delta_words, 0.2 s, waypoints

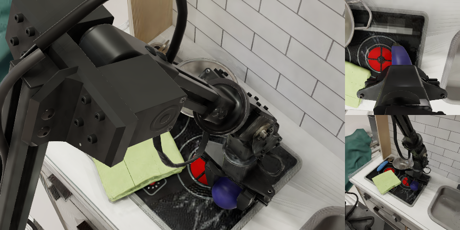R 71 625 270, -1 100 -1, 76 0 -65, 37. Camera 649, 0 86 51, 100 0 0

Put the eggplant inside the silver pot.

R left 1 down 1 near 1 tipaway 0 close 37
